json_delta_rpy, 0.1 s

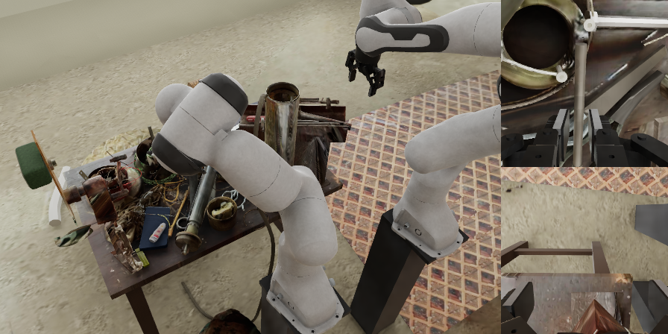R 338 -228 310, 1 -2 -100, -100 -2 -1, 85. L 422 175 48, -19 -33 -92, 3 -94 33, 16. Camera -470 640 1150, 59 -34 -73, -50 -86 -1

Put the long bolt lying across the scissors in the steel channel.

{"left": {"position": {"x": -0.1, "y": -0.3, "z": -1.2}}}
